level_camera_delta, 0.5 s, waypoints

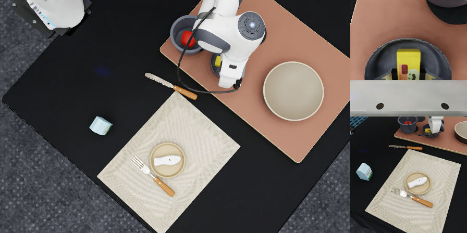R 175 846 262, -1 100 -1, 21 1 98, 33. Camera 880, -1 100 9, 100 1 0

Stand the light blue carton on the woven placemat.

R501500500501500500511
